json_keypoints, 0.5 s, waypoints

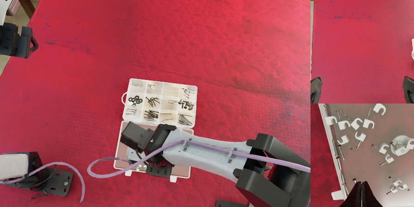R 112 -38 45, 8 -1 -100, 100 -1 8, 1. L 276 354 316, 48 -1 -88, -2 -100 0, 90. Camera -60 -51 840, 41 7 -91, 18 -98 0
{"right": {"points": [102.4, -36.7, 164.9, 101.4, -37.6, 44.5, 122.6, -37.9, 46.2]}, "left": {"points": [218.4, 354.9, 421.8, 274.9, 298.8, 316.6, 277.0, 408.4, 316.4]}}

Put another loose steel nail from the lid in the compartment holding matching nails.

{"right": {"points": [296.1, -64.8, 211.3, 289.5, -61.6, 91.1, 308.0, -69.1, 91.6]}, "left": {"points": [218.3, 354.9, 421.8, 274.9, 298.7, 316.7, 276.9, 408.3, 316.3]}}
